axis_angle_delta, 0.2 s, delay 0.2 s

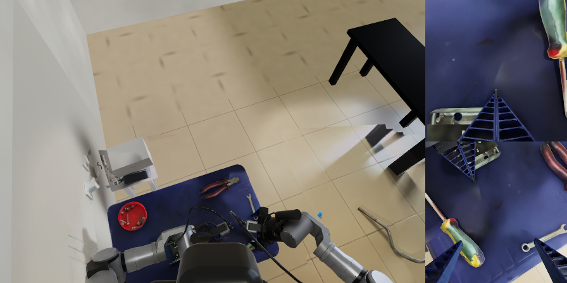R 304 -183 84, 19 50 -85, 98 -15 13, 103. L 280 -41 16, 20 -46 -87, -91 -41 0, 3. Camera 50 -15 1295, 49 -1 -87, -3 -100 0

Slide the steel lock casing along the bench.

right position: 0.0 0.0 0.0; rotation: 0.32 0.58 -0.75 0.2
left position: -0.1 0.0 0.0; rotation: 0.06 0.06 -1.00 0.2; gripper: 2.1
